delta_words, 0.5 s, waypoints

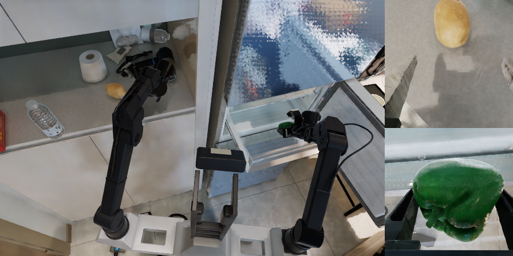R 474 974 653, -13 74 66, 98 0 20, 76. L -236 685 642, -69 55 47, 56 -1 83, 92. Camera 1098, 1 83 56, 100 -1 0

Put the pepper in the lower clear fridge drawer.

R left 2 down 18 away 4 tipaway 0 open 25 L left 9 up 4 near 1 ccw 1 tipleft 2 close 1
